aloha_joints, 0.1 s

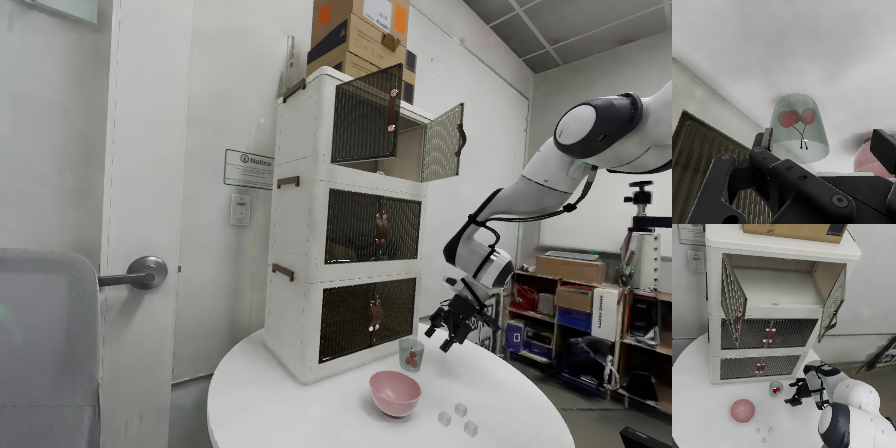R joints -32 51 9 -99 48 139 -129, 620 -157 83, 27 54 -80, -89 45 1, 89. Camera 148 564 442, 82 -57 -2, -57 -82 7
[-0.552, 0.892, 0.158, -1.724, 0.835, 2.435, -2.246, 1.00]

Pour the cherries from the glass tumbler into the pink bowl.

[-0.577, 0.996, 0.159, -1.583, 0.800, 2.337, -2.271, 1.00]
